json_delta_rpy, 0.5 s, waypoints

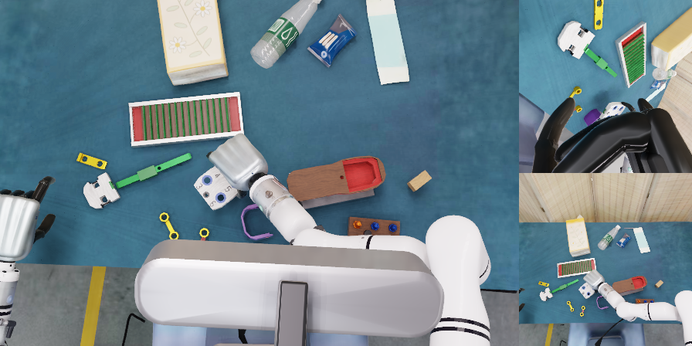R 393 70 83, -32 36 -88, 77 64 -2, 72, tips -28 89 128, -41 146 140, -43 79 92, -54 79 74, -68 84 61. L 322 387 192, 41 -55 -73, 81 -15 57, 67, tips 36 80 130, 53 141 138, 49 78 87, 63 78 74, 72 83 55. Camera 209 1 1117, 19 1 -98, 3 -100 0

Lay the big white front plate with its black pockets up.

{"right": {"position": {"x": 2.9, "y": 25.5, "z": 70.6}, "rotation": {"roll": 11.6, "pitch": 2.2, "yaw": 16.6}, "grip": 0.50, "thumb": {"thumb_x": -0.2, "thumb_y": -0.6, "thumb_z": 0.5}}, "left": {"position": {"x": 1.3, "y": -39.7, "z": 9.2}, "rotation": {"roll": 14.1, "pitch": -7.2, "yaw": -12.8}, "grip": 0.78, "thumb": {"thumb_x": 0.2, "thumb_y": -0.9, "thumb_z": 0.5}, "index": {"index_x": -0.2, "index_y": 1.7, "index_z": 0.0}, "ring": {"ring_x": 0.0, "ring_y": 0.0, "ring_z": -0.1}}}
